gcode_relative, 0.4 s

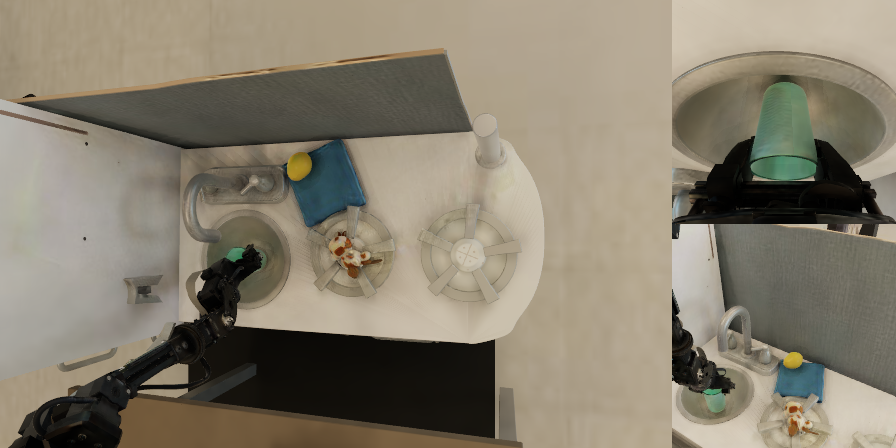R 307 156 11, 50 26 -83, -47 88 -1, 46. Camera 353 -245 732, 2 31 -95, 2 -95 -31

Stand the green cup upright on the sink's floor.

G91 G1 X-0.8 Y1.0 Z-6.7 A0.0 B0.1 C-0.1 S56.0
